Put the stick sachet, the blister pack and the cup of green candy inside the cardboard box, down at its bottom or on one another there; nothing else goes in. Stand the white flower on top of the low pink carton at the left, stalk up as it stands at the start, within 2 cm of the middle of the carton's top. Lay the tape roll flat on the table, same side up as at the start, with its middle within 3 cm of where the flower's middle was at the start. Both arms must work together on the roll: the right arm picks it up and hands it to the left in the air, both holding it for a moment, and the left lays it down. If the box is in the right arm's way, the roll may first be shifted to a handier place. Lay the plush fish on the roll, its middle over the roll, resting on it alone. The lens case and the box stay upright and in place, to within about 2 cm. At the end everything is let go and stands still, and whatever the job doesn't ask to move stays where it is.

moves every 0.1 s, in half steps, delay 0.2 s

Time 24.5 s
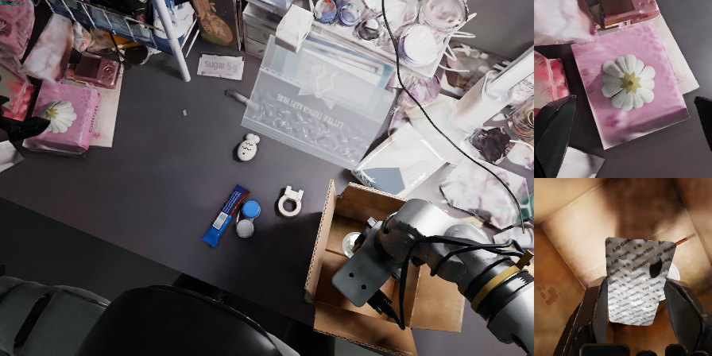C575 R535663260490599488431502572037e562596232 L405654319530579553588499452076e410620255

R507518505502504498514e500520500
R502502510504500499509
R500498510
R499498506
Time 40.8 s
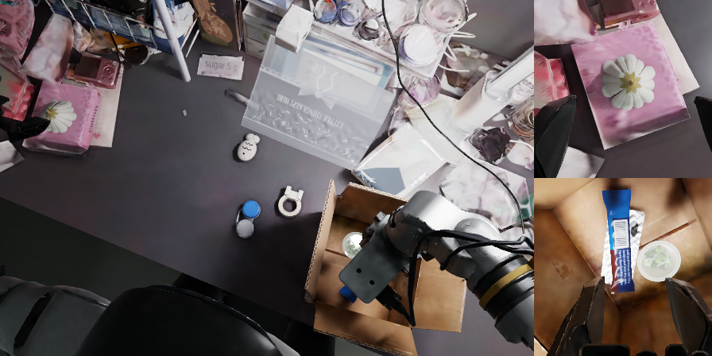C575 R538657262494599490430503571041e562592231 L405654319530579553588499452076e410620255

R475390532528494506500
R458390540530494506500
R441390546530492506500
R409416549525490501506
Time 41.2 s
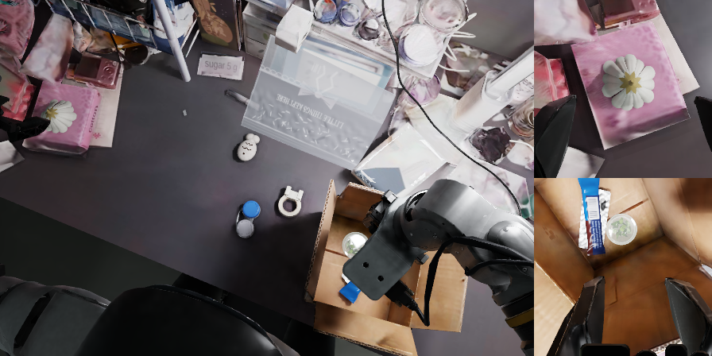C575 R534637268492599508427489568041e561585227 L405654319530579553588499452076e410620255

R384442549518488498506
R368482540510486488509e436478607
R366506534508488482507e408480611
R397560525506490472507
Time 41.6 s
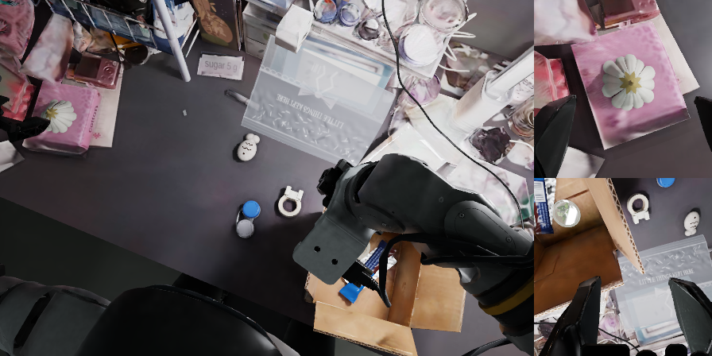C575 R517624277493597521420482557047e554579236 L405654319530579553588499452076e410620255

R433598523509492467500
R477632517508492463500
R503638514510488461500
R530628514510488463500
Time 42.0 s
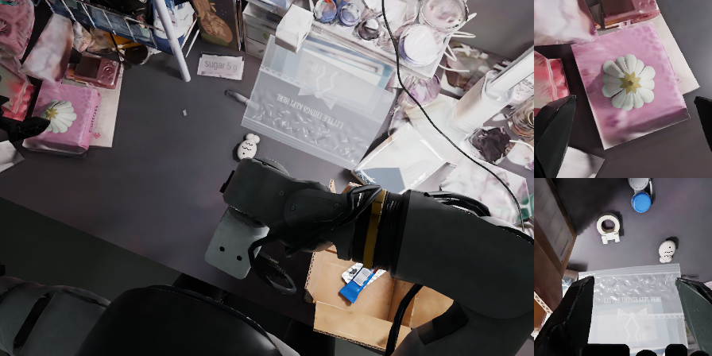C575 R498633279504598522412493547055e539579253 L405654319530579553588499452076e410620255

R540616515511486467500
R542588515510488473500
R538568512507490478500
R525534511505496487500e499528504
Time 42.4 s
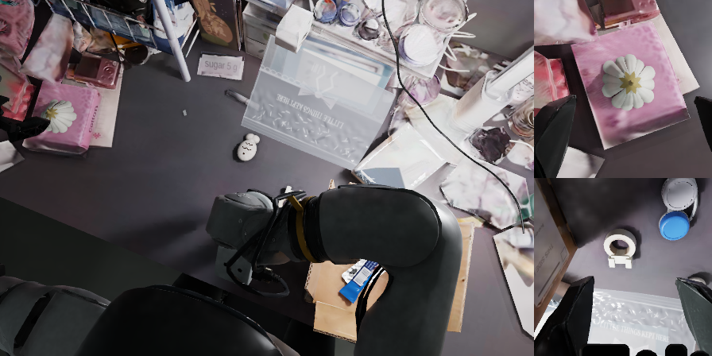C575 R499657279522594525408511538055e528589261 L405654319530579553588499452076e410620255

R514514509505498495500e504516501
R508500508
R504498507
R503498505
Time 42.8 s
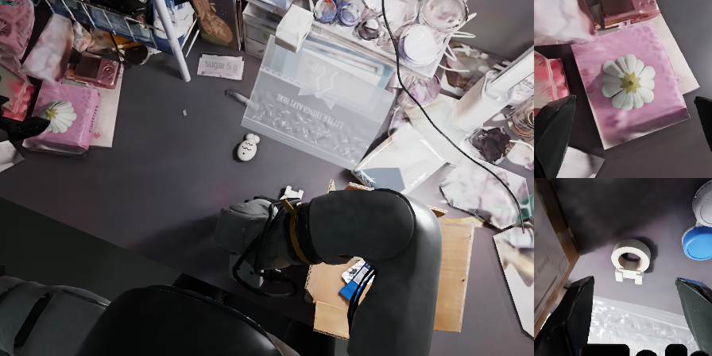C575 R503666279529592528408518534055e526595263 L405654319530579553588499452076e410620255

R505498505
R505498503
hold
hold
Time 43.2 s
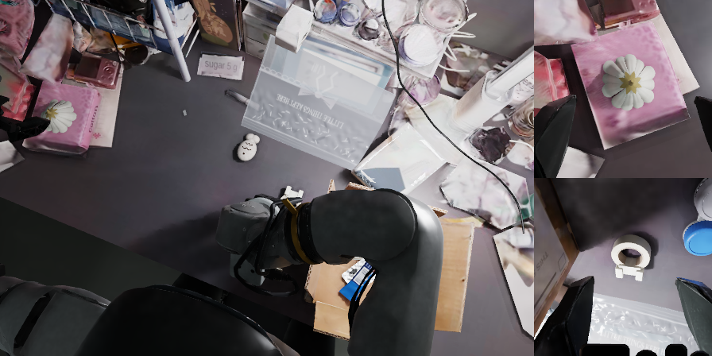C575 R504666280528591530408518534055e526595262 L405654319530579553588499452076e410620255

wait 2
R506524507498502500500
R513548513496504501500
R519560520
R519558522
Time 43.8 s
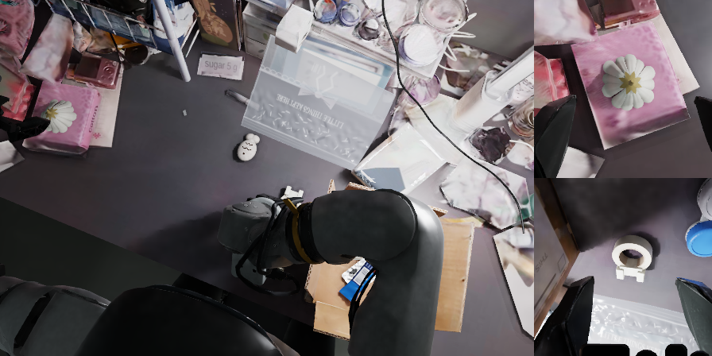C575 R504668281528591529408518535055e526596262 L405654319530579553588499452076e410620255

R517546519
R513538513
R508520508
R503510503
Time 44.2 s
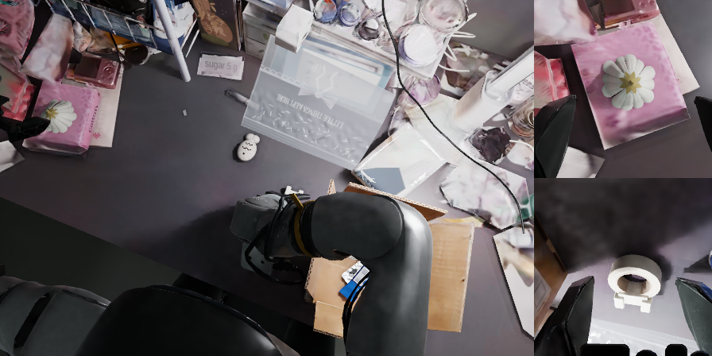C575 R507677283528592528408518536055e526602262 L405654319530579553588499452076e410620255

R502506498500500498470
R499506496500500498470
R499504496500500498482
R500504498498500500487
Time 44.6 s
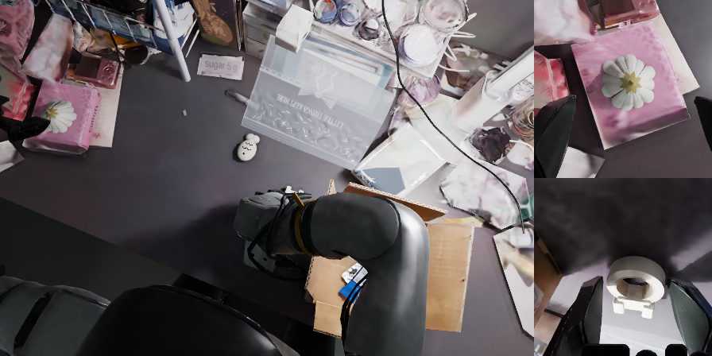C575 R508679285529591529408518536041e526604262 L405654319530579553588499452076e410620255

R500504498498500500487
R499504496498500500487
R500492498
R499482496
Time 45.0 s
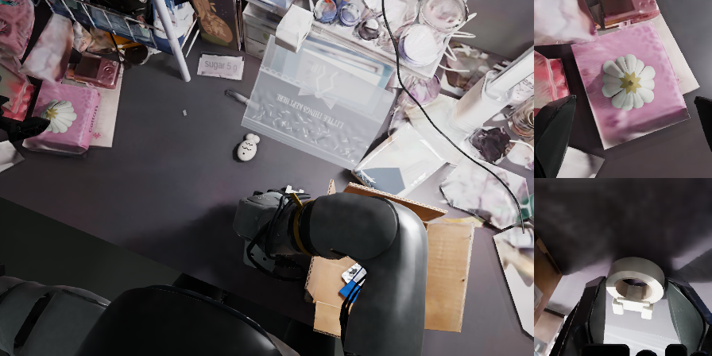C575 R508679285529591529408518536039e526604262 L405654319530579553588499452076e410620255

R499484496
R498488500
R498494500
R500494502
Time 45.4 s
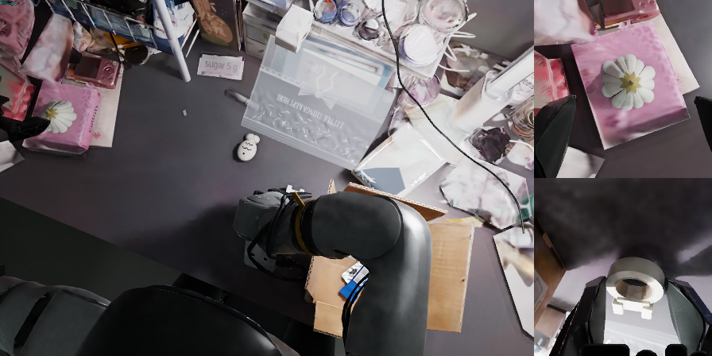C575 R508678285529591529408518535039e526603262 L405654319530579553588499452076e410620255

R500494502
R498496502
hold
hold
hold
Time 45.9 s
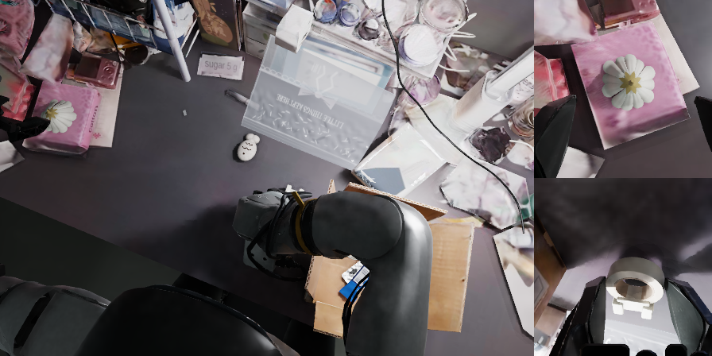C575 R508677285529591529408518535039e527602262 L405654319530579553588499452076e410620255

R495466503504488499490
R489434505506476499490
R456442512512452499490 L525488501501518506478
R425470515514436499490 L549476499505536511478
R419488522518424498490 L585462495508558517488
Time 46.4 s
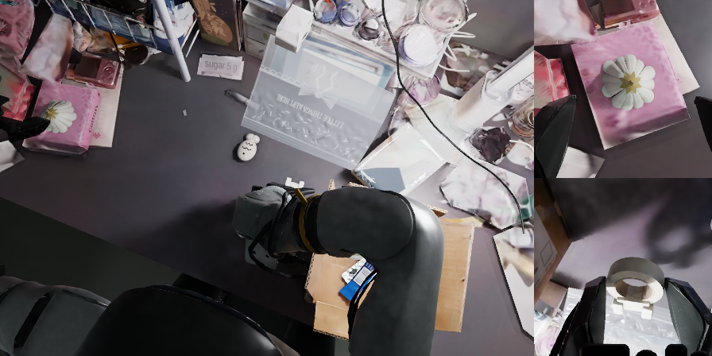C575 R507670286528590534406518529039e527597262 L405654319530579553587499451072e410619254

R434490525518422496490 L607456492511570520500
R450492522517420494490e494490499 L624460486511578520500
R453494519517420492490e498492498 L631470481510580518500
R456490516517420492490 L635486472509580512500
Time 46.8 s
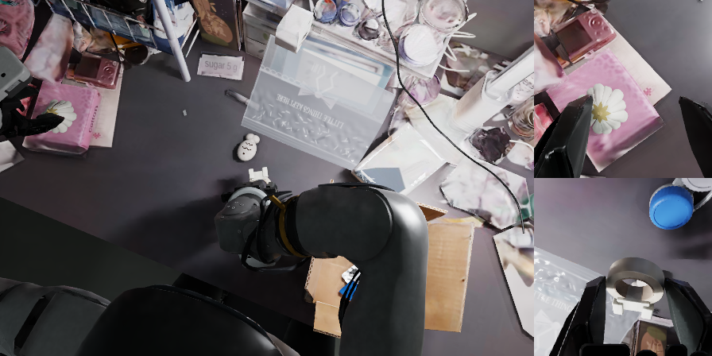C575 R495666290511586550402517493039e522592263 L416648319537580547571508430055e410617254

R458488516516420490490 L640496464508580510500
R459486511516420488490 L636510451505580505500e504484520
R463486508515420486490 L631520438504580501500e507486521
R465486508513426487490 L613522429499576494500
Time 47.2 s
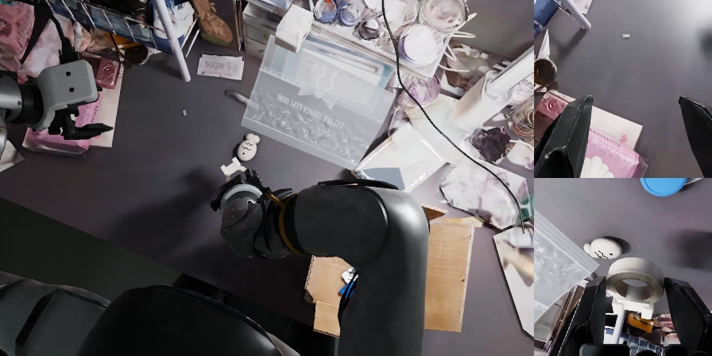C575 R486663293485580558419523446039e521589262 L442644314549582529522520405055e410615257

R469484507511432487490 L598516427496570491500
R479488505510448488490 L566510436494554493500
R487490505508460490490e503494497 L545506447494542493500
R497496505505478493490e508500500 L524502468495524495500
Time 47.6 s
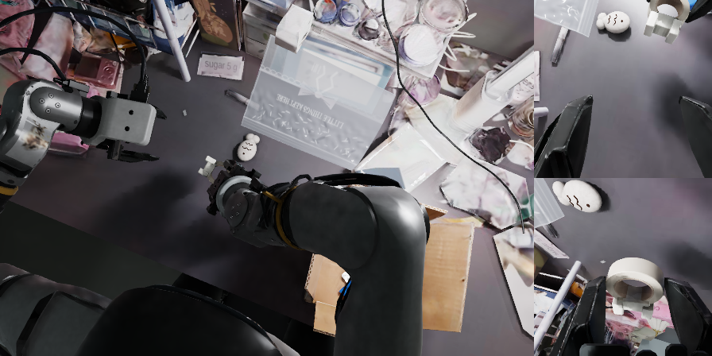C575 R480660294466577553447531421039e519585261 L460647304557582508483521404055e411614260

R501498506503490497490 L513498487497512495500e501494504
R503500505 L507498496e498492502
R503500505 L504496501
R503500505 L505496503
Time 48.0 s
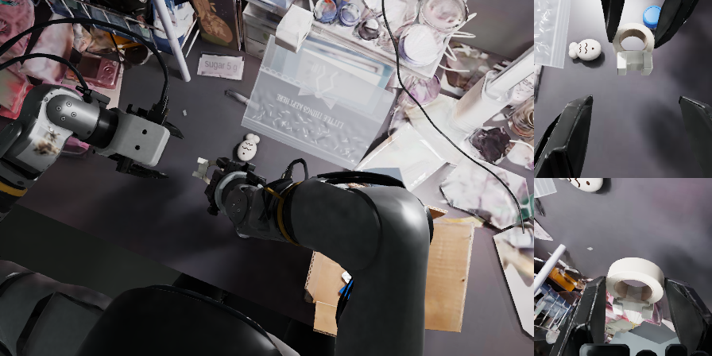C575 R478659294460577549463535414039e519584261 L465648297559581494465519408055e412614262

R503500505 L503494503
R503500505 L503496503
R503500503 L502496502
hold
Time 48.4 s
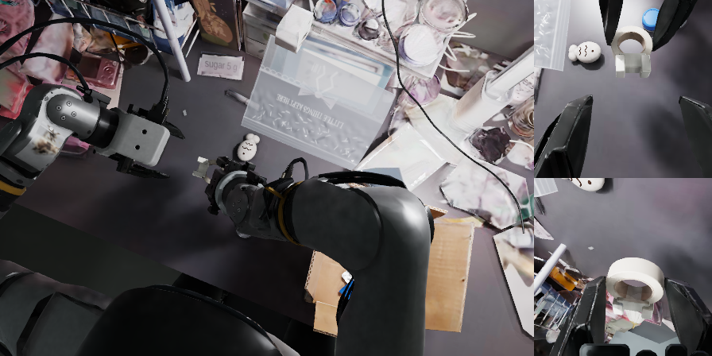C575 R478659294460577549463535414039e519584261 L465648297560580494465519408055e412613262

hold
hold
hold
L512520499
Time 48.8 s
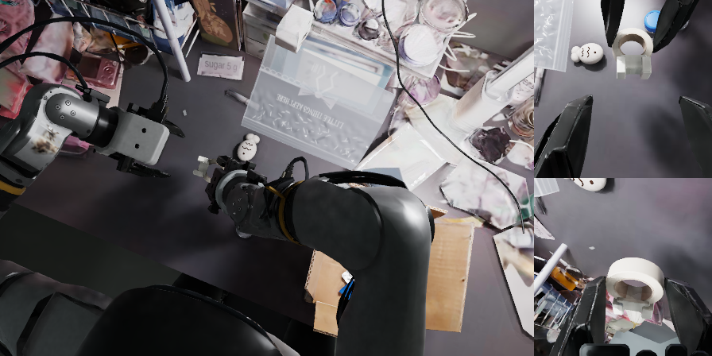C575 R478659295460577550463536414039e519584261 L466647298560580494466519408055e412613262

L524538499500500502500
L534554496
L533562493499502506500
L527554494499502506500
L517542494499502506500
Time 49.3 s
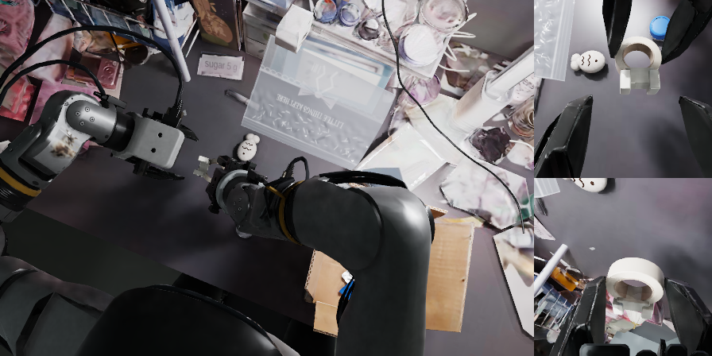C575 R478659295460577550463536414039e519584261 L471653298562579494466520408055e414617263

L505524497
L500512498
L498504500503500503462
L498502500502500502462
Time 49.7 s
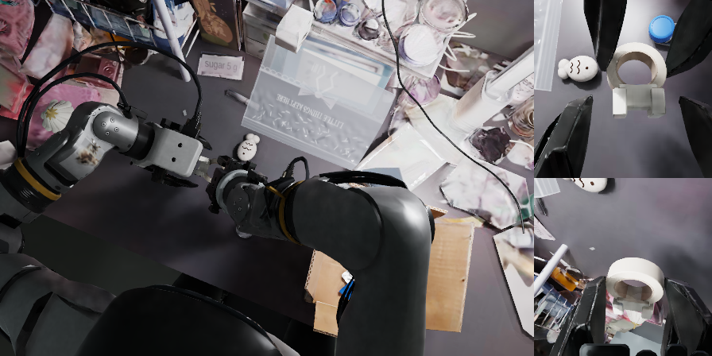C575 R478659295460577550463536414039e519584261 L474659297560579493465518408055e416621265

L498500500502500502476
L498500500502500502486
L498500500502500502486
L498500500502500502486
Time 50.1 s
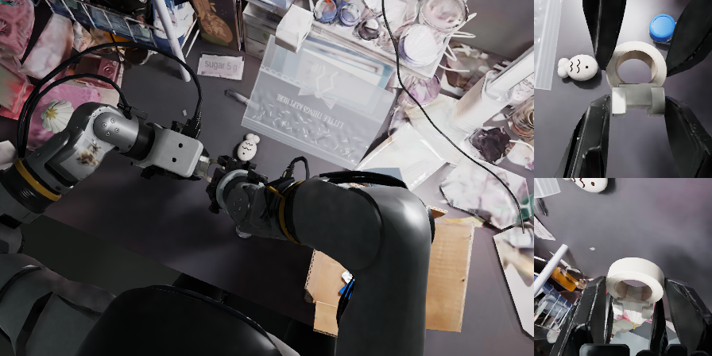C575 R478659295460577550463536414039e519584261 L474659297560580494466518408033e416621265

hold
hold
hold
hold
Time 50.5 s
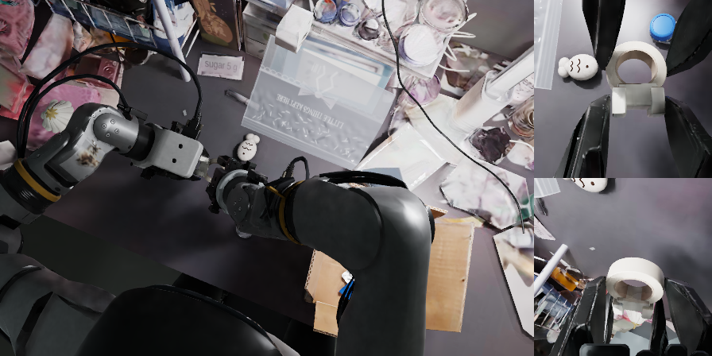C575 R478659295460577550463536414039e519584261 L474659297560580494466519408033e416621265

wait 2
R502500500500500500516
R502498498500500500516
R518478480500500498511
R534458460
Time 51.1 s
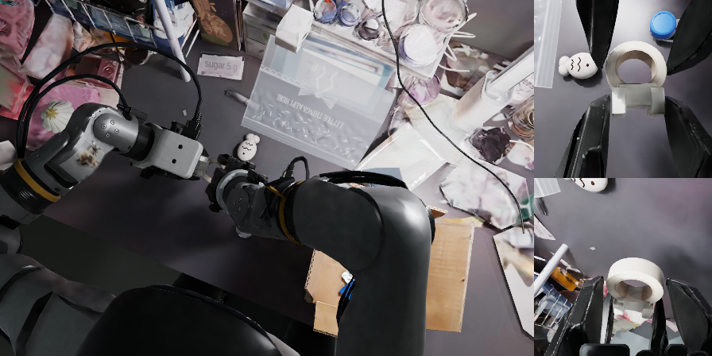C575 R478659295460577550463536414047e520583261 L474659297559580495466520408033e416620265

R510414455497500495500
R475386452492500494500
R500380447488506490500 L473516506486490493490
R546392438483512489500e546420405 L445532510472482486490
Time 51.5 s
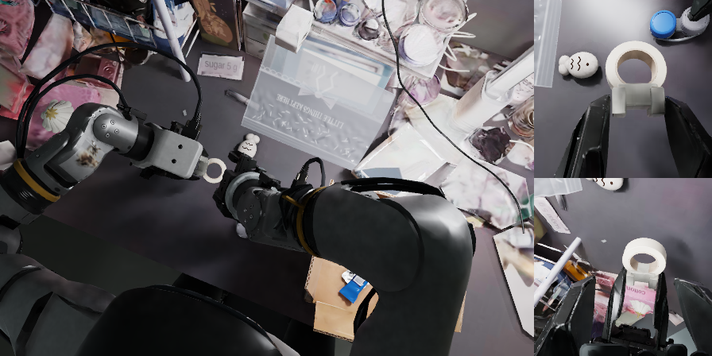C575 R482647292463577552464539415053e524573255 L473659297559580495466520408033e415621264

R598428443483516487500e578452411 L413550505464472477490
R624460449482518486500 L399554496463466473490
R629488461486520485500 L427564496477474479490
R626500469490520484500 L467566499488484484490
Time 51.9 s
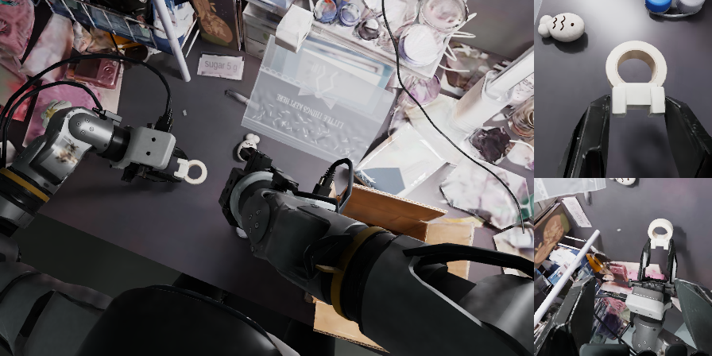C575 R488627285469580551459537417053e529559240 L465665297564576490476508403033e414622261

R599510476491514486500 L491556498496496493490
R578510480493512489500e543520472 L494546493
R543508490496506491500e526514490 L497526495498502502516
R518504496497500495500 L499516494498502502516
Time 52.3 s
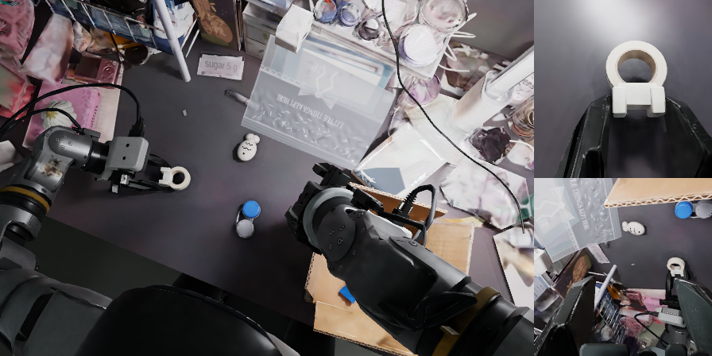C575 R511624279481585549449534421053e542559228 L456677297573567492489499401033e417630258

L499508496498502500512
L501504496
R501500504 L501502496e497492505
R501500504 L503502493
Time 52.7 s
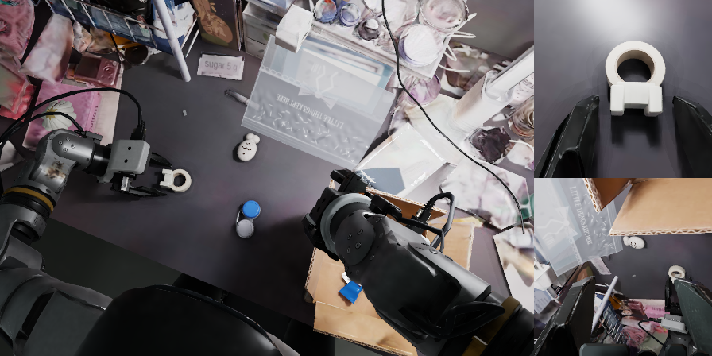C575 R515625278484586548449534421053e545561226 L456679297573568492489499401047e418631258

L503502495
L504500499
hold
hold
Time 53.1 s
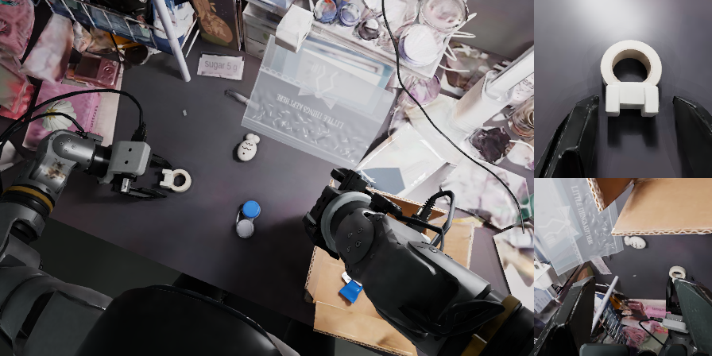C575 R515625278484586548449534421053e545561226 L456679296573568490488499401047e417630259

hold
hold
hold
L482474500500496502500
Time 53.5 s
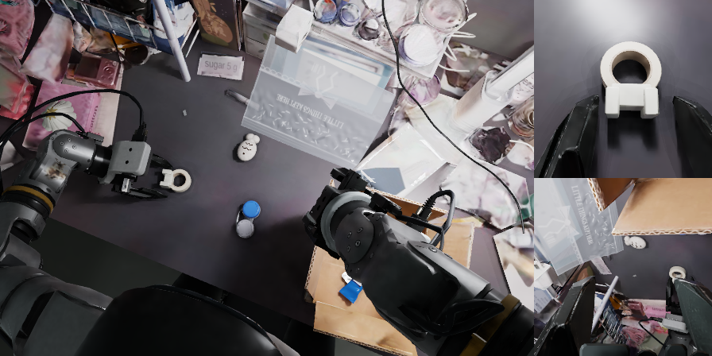C575 R515625278484586548449534421053e545561226 L456679296573568490488498401047e417630259

L465450500500492502500
L486426509498478498500
L516418525496466493500
L555436535494450491500
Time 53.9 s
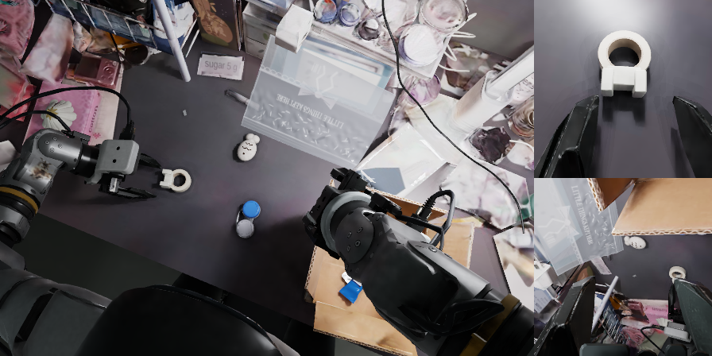C575 R515625278484586548449534421053e545561226 L451675296572569492492497400047e414626257

L579458540494440491500
L587478532492438494505
L579490525493438497505
L571498517494444499505
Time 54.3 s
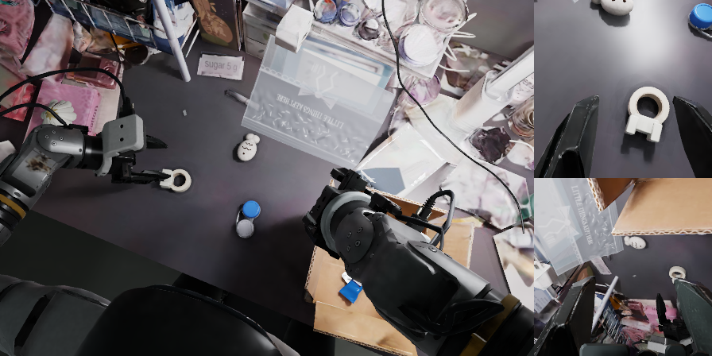C575 R515625278484586548449534421053e545561226 L460665302574567513522494403048e411620255

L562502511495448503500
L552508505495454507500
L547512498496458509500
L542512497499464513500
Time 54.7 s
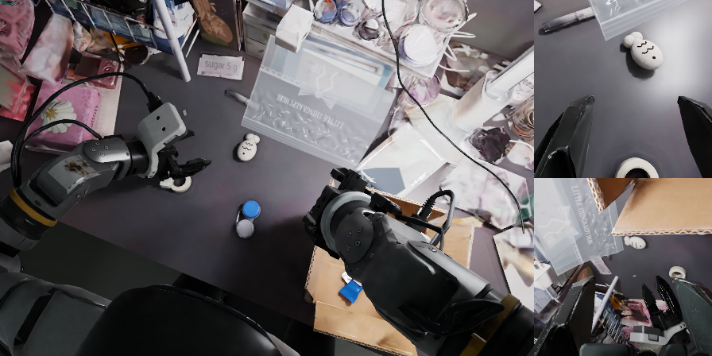C575 R515625278484586548449534421053e545561226 L473664307566566536555491417054e415627257

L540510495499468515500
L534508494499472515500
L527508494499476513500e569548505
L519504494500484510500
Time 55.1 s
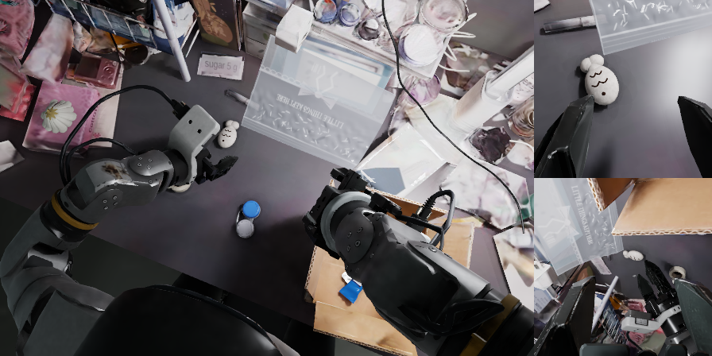C575 R515625278484586548449534421053e545561226 L482665307552570550573494432054e425638259

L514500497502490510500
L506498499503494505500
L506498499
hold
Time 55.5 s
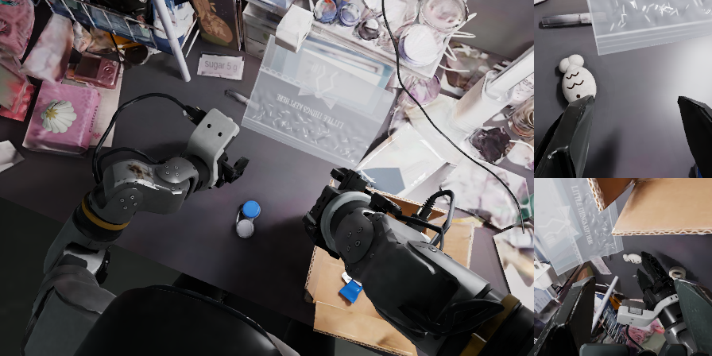C575 R515625278484586548449534421053e545561226 L485666307542572554580498440054e434644260

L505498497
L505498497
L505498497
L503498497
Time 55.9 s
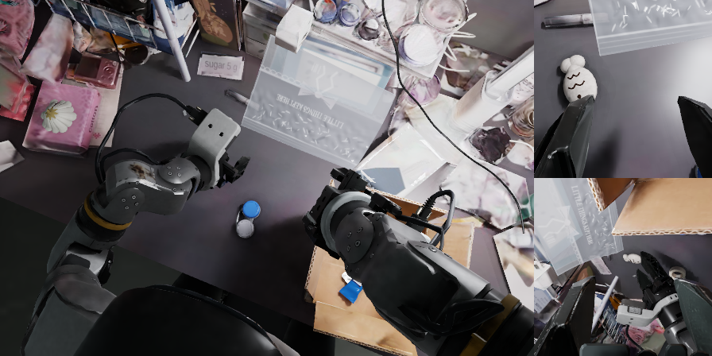C575 R515625278484586548449534421053e545561226 L485666307541573555580499441054e434644260

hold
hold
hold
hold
